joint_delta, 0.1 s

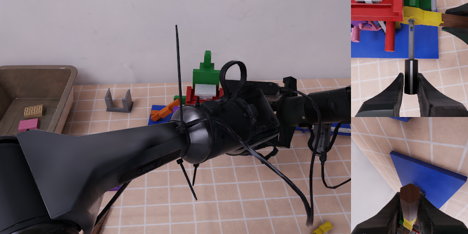R joints 5 112 -63 80 32 28, 450 -155 74, 51 56 -65, -85 19 -49, 18. L joints -54 123 -100 28 53 -63, 360 -73 99, 50 -6 -86, -11 -99 0, 17. Camera 14 18 543, 68 2 -73, -1 -100 -3

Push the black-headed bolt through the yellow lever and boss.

R500500500500500500486 L504505491498501507484
